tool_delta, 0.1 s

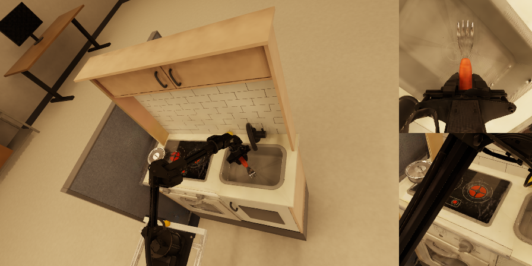R -183 784 444, 1 100 0, -91 1 -42, 23. Camera 844, -35 73 59, 90 43 0

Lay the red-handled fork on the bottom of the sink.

R500503533498501500494
